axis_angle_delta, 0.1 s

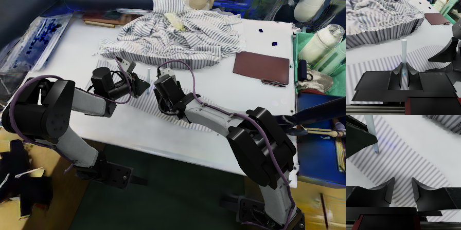R 338 133 20, 56 41 -72, 58 -82 -2, 52. L 382 242 57, 80 -53 -29, -48 -85 22, 11. Camera 2 -3 704, 37 14 -92, 24 -97 -5

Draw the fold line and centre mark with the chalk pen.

right position: -1.2 -1.5 -2.3; rotation: -0.82 0.58 0.02 5.2; gripper: 5.2
left position: -4.3 0.4 -1.6; rotation: 0.20 0.98 0.02 4.8; gripper: 0.0
